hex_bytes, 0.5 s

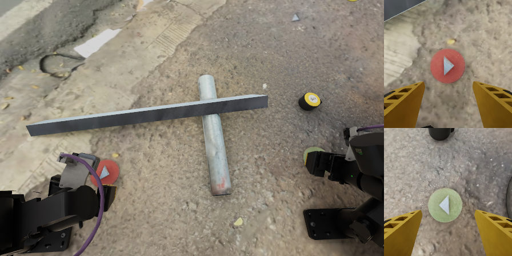R 382 499 119, 10 86 51, 99 -3 -14, 87. L -244 513 57, 9 88 47, 98 1 -21, 78. Camera 547, 2 92 39, 100 -2 0

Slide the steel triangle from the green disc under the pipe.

7FC7FB8058077F68030D88018078087F581F7FF281
